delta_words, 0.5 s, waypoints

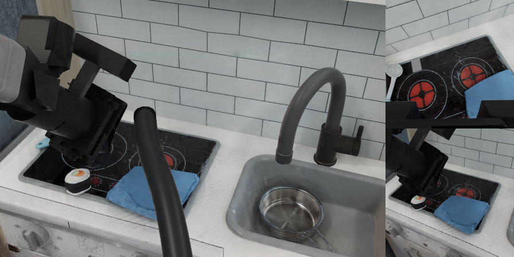R -143 456 533, 34 73 60, 80 10 -59, 25. Camera 570, 0 60 80, 100 0 0

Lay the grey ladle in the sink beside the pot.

R left 96 up 11 away 67 tipaway 3 cw 5 close 1
